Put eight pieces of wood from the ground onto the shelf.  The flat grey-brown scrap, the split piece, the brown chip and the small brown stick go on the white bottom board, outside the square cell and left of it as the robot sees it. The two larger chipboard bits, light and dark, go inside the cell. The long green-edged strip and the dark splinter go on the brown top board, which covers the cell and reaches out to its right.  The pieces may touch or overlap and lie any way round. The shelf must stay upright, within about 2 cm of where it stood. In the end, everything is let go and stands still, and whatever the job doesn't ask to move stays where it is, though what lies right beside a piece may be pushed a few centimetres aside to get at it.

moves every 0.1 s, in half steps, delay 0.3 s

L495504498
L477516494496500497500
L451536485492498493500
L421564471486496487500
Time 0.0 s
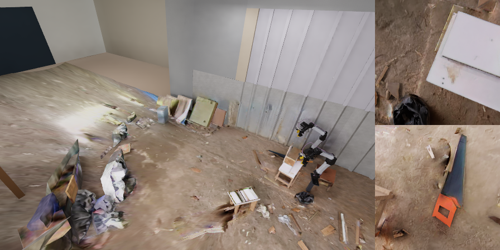C536 R939950816457589517539501592095 L880948669457588519539499592094

L398592457483496484500
L386616443479498482500
L380638428478498480500
L382660413477500478500
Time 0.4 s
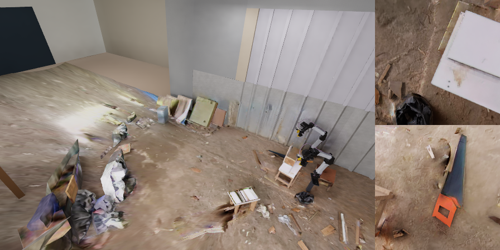C536 R939950816457589517539501592095 L873954667462591515538500593094

L392684399476502476500
L411706387477504474500
L434720379478506471500
L460730377481506469500
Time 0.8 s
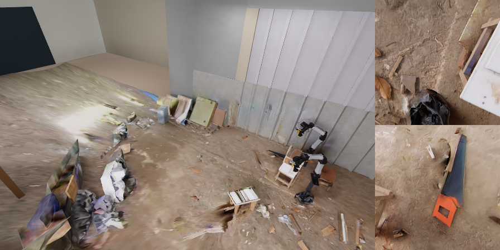C536 R939950816457589517539501592095 L854978656476597505535504594094

L489734377483508468500
L518732384487508466500
L544722395489510467500
L563708410492510468500
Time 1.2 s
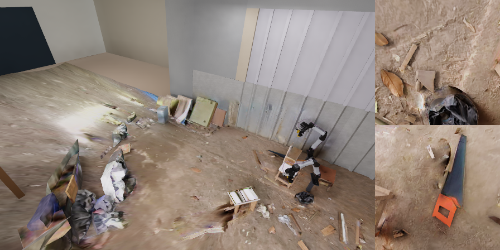C536 R939950816457589517539501592095 L845999637494600496535506594094

L579686427496510471500
L583660443497510472500
L580632458499508476500
L566600472499508480500
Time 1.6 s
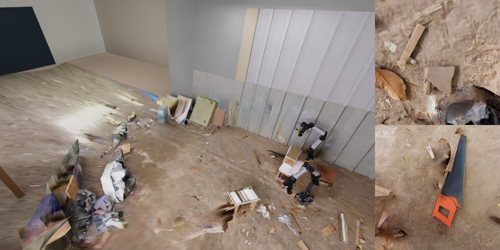C536 R939950816457589517539501592095 L851999621512599492537503593094

L551566485501506486500
L533534494502506490500
L522516499502504492500
L522510504502502492500
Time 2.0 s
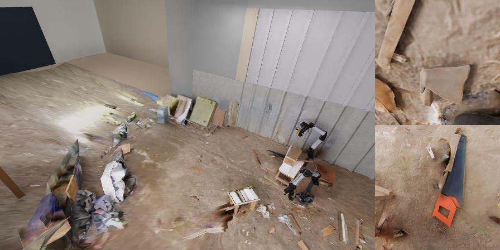C536 R939950816457589517539501592095 L862999614522597490539500592094

L525508505503502489500
L528508506503502489500
L531508506502502487500
L529508507503500489500
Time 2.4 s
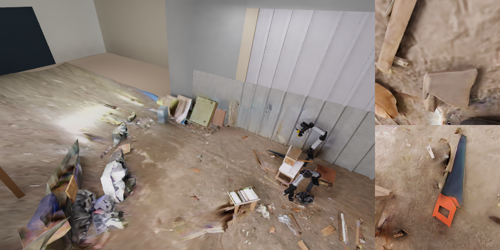C536 R939950816457589517539501592095 L862999613521597489540501591094

L526508507503500489500
L522506507502500492500
L514502504502500495500
L505498502
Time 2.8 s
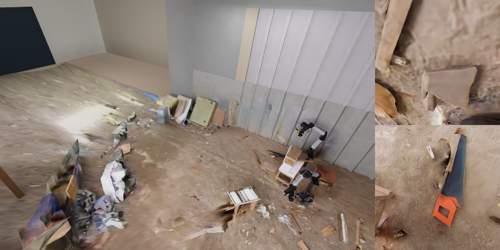C536 R939950816457589517539501592095 L863999613522597489541500591094

hold
L497498499
L497498499
L497498499
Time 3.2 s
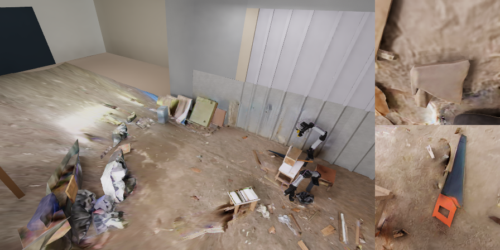C536 R939950816457589517539501592095 L866999614526596491541498591094

L495498498
L497498499
L496498497
L497498499
L497498499
L495508496500500504500
L496516493499502507500
L503532489501506511500
L512546489503508514500
L515558490506510515493
L512564489507512517493
L501560493505510518495
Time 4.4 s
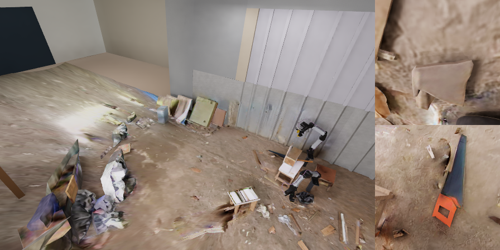C536 R939950816457589517539501592095 L867999612524597490542499591094

L494556497505510518500
L484546499504508516500
L480542501503506514500
L487532505505502509500
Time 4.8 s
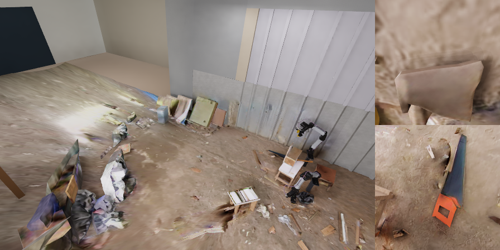C536 R939950816457589517539501592095 L872999610521597491546498589088

L489526506506502506500
L486516503504500507500
L483512502504500507500
L485512501501500506500
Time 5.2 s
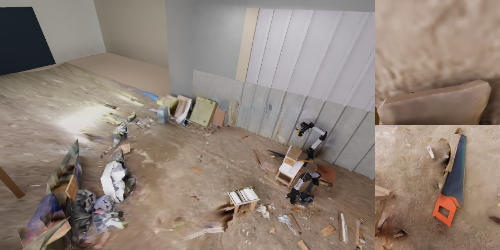C536 R939950816457589517539501592095 L873999611519598492548498588088

L485512501501500506500
L485510501502498508500
L485510501502498508495
L485510501502500508495
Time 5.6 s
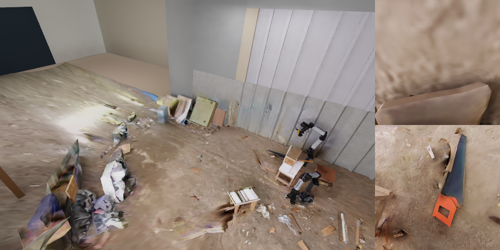C536 R939950816457589517539501592095 L873999611519598492548498587088

L485510501501500506500
L487508500499500507500
L487508500499498507500
L487508500499498507500
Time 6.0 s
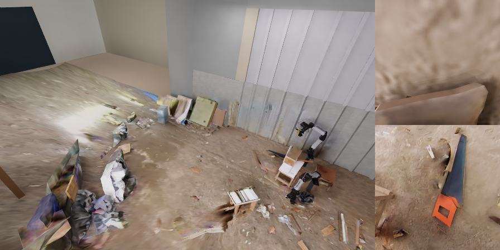C536 R939950816457589517539501592095 L873999611520598493549496587084

L487508500499498507460
L487508500499498507460
L486508496498498508460
L486506494497498506460
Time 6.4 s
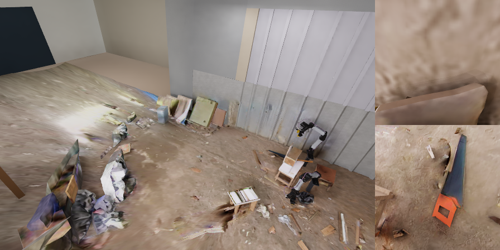C536 R939950816457589517539501592095 L873999611520598494549495587074

L486506496497498506460
L486506494497498506460
L486492496497498506490
L488478495497498506490
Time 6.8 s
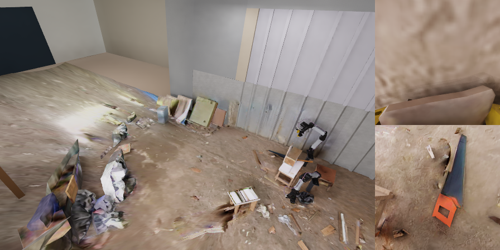C536 R939950816457589517539501592095 L873999612520598495549495587062

L488448495497498506490
L488418495497498506490
L486380494497498506490
L482350491
L486378494
L500420500
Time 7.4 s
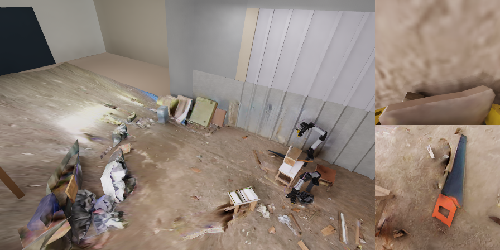C536 R939950816457589517539501592095 L874999612518598494549496587062

L518462509504500491490
L531478515506500486490
L527478513505500488490
L524478512503500489490
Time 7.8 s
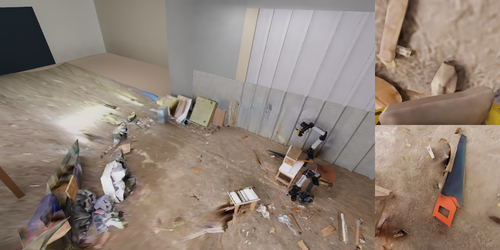C536 R939950816458589517539501592095 L868999609511599491548503587062

L518478509502500492490
L509478504
L498480496
L493486495
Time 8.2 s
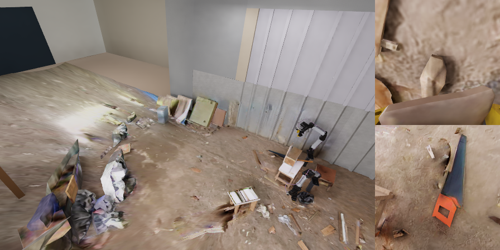C536 R939950816458589517539501592095 L871999611515599493548499587062

L496496497
hold
hold
hold
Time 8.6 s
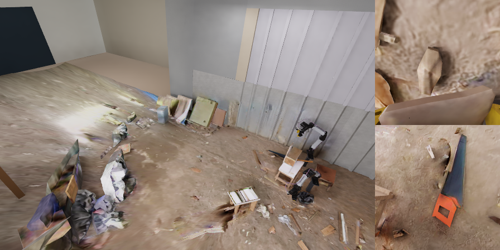C536 R939950816458589517539501592095 L871999611516598493548498588062

hold
L499486507500494500490
L497470515500490500490
L494436531500480500490
L485408544501472502490
L478382557501464502490
L481374567503456501490
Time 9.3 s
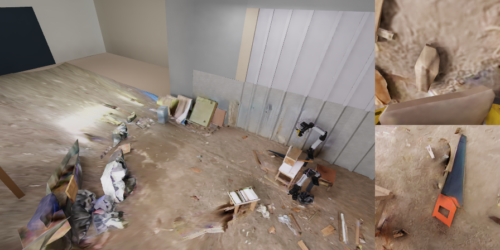C536 R939950816458589517539501592095 L872999612517598494545498589062

L490372571505452497490
L494372574507450496490
L491370573507448496490
L488366572505448497490
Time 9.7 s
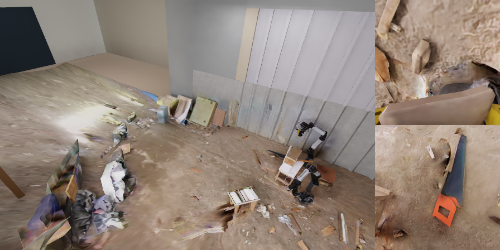C536 R939950816458589517539501592095 L867999619515599494531501595062

L491364573504448495490
L494364574506448494490
L497372576506446494490
L500380581506446494490
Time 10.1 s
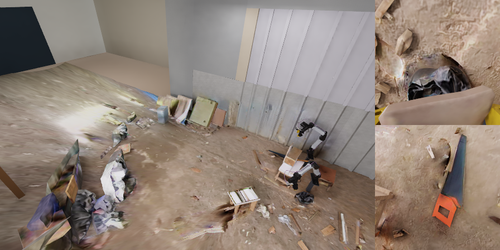C536 R939950816458589517539501592095 L864999629514599498509500600062

L501408588505450493490
L503432591505454493490
L503454582505460493490
L501470583504462495490
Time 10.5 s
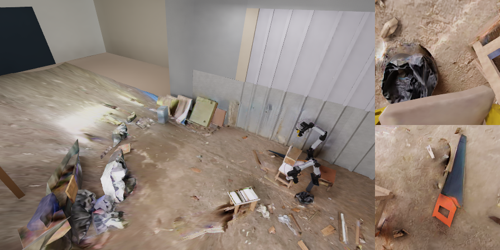C536 R939950816458589517539501592095 L861999640513599502486500599062

L494478587504462498490
L491486593503464501490
L490488571504472503490
L487490570504472503490
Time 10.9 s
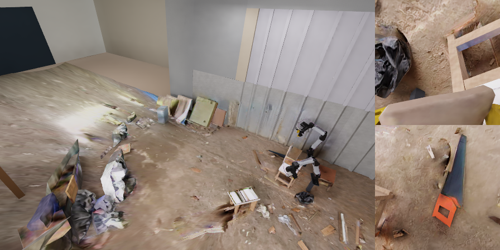C536 R939950816458589517539501592095 L861999653516599506469499595062

L482492573504468503490
L478494586502466504490
L482498573502474504490
L483506575503474501490
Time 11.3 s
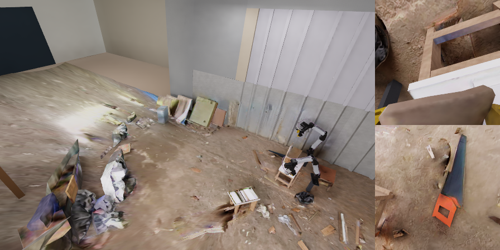C536 R939950816458589517539501592095 L861999665516598508457499590062

L481510576503470501490
L476512587503468501490
L479514572503474501490
L481522576504474498490
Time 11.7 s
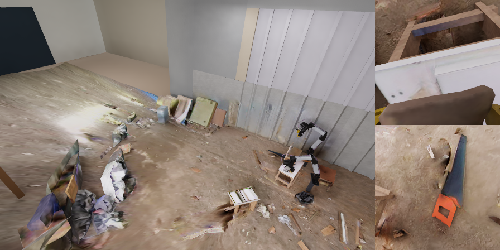C536 R939950816458589517539501592095 L860999677513599510447498585062

L479528577502472499490
L478526561502476499490
L481536553503480501490
L483546541503484501490
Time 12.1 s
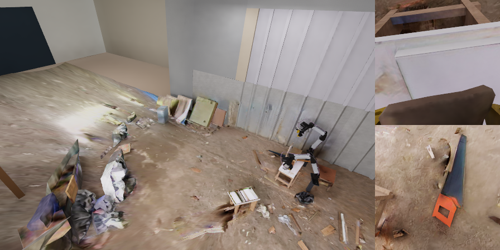C536 R939950816458589517539501592095 L859999688511599512437498578062

L481556528503488501490
L486568516502492499490
L493568513
L494558510
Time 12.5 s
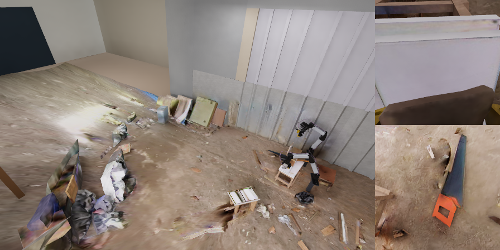C536 R939950816458589517539501592095 L857999695509599513430497572062

L492542511
L492532511
L496526509501502497522
L498526508501502497522
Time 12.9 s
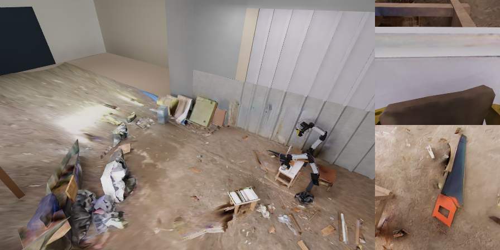C536 R939950816458589517539501592095 L857999695509599513428497570062

L499526507500502496520
L499526507
L499522507
L498510505
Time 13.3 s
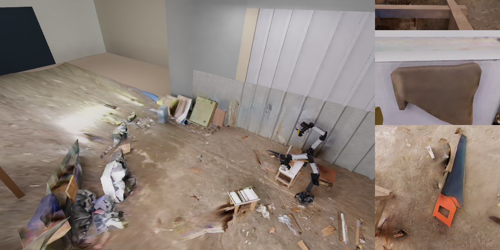C536 R939950816458589517539501592095 L856999696508599514428496569082

L496490505
L495478503
L495458498
L497442495
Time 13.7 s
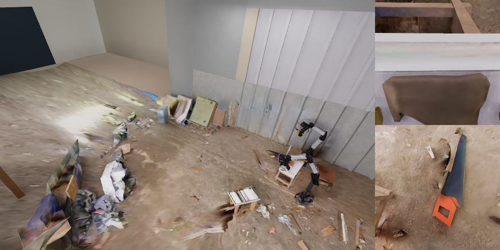C536 R939950816458589517539501592095 L857999696511599513428499570083

L489418467497512499466
L482400440495522498466
L486418444495522498481
L503458451494514492500
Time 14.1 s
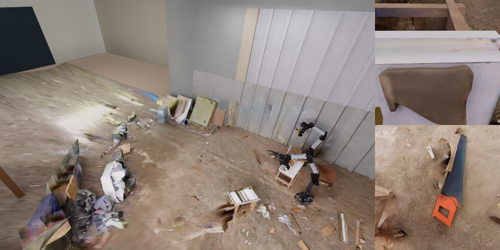C536 R939950816458589517539501592095 L855999697510599514429497570075

L526498468491510487500
L525506482491508487500
L515502485494506492500
L511502487494504494500
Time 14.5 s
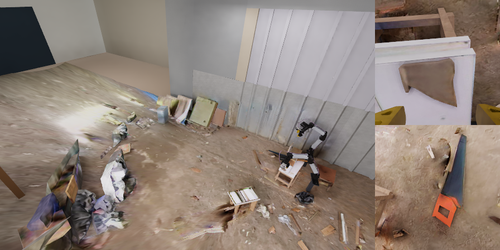C536 R939950816458589517539501592095 L850999692507599515434493575050

L506498490
L501496493
L497496495
L496498497
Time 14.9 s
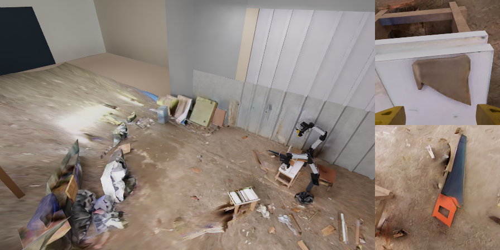C536 R939950816458589517539501592095 L853999690512598513436498576050

hold
hold
hold
L497502499
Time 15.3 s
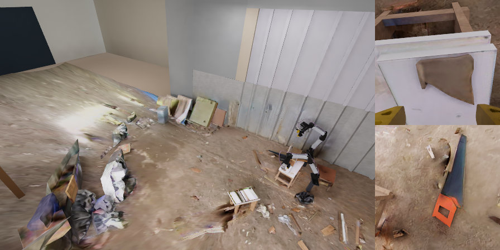C536 R939950816458589517539501592095 L853999690512599511436499577050

L494510492499502503500
L488520481499508503500
L480536467496514502500
L473552449496518502500
L470568434494524501500
L469576424494530501500
L469582417493536504500
